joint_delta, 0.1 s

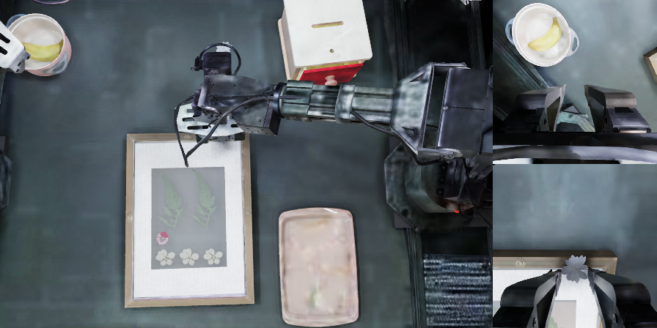R joints -13 22 3 1 66 75, 91 -41 54, -1 -3 -100, 3 -100 3, 28. L joints 49 -18 32 0 75 -7, 187 303 167, 1 -1 -100, -57 -82 0, 24. Camera -79 -55 810, 14 -4 -99, -1 -100 4

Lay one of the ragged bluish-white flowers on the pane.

R531480511498493535498 L500500500500500500499
